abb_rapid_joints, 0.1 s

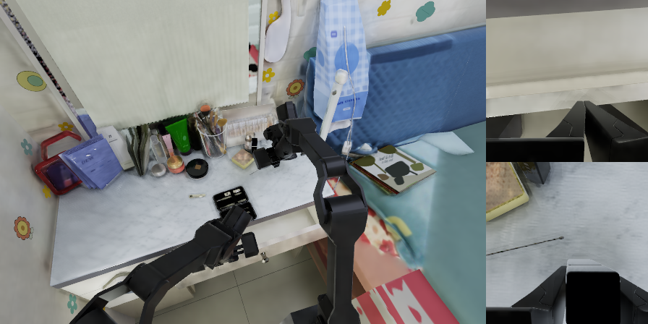R joints -6 125 104 -48 -5 -12, 505 -271 65, 36 4 -93, 12 -99 0, 17. L joints -48 109 63 -33 -6 -47, 258 -32 -9, 22 -8 -97, -1 -100 8, 0. Camera 7 -15 747, 60 -16 -79, -26 -97 0
T_ROB_R: MoveAbsJ [-6.0,124.8,103.5,-47.7,-4.5,-12.1], vmax, fine, tool0;
T_ROB_R: g_MoveTo 16.8;
T_ROB_L: MoveAbsJ [-48.4,108.6,63.4,-33.2,-6.4,-47.3], vmax, fine, tool0;
T_ROB_L: g_MoveTo 0.0;

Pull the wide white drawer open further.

T_ROB_R: MoveAbsJ [-5.9,122.1,99.8,-46.4,-4.2,-12.1], vmax, fine, tool0;
T_ROB_R: g_MoveTo 0.4;
T_ROB_L: MoveAbsJ [-46.8,109.4,64.8,-34.6,-6.1,-44.5], vmax, fine, tool0;
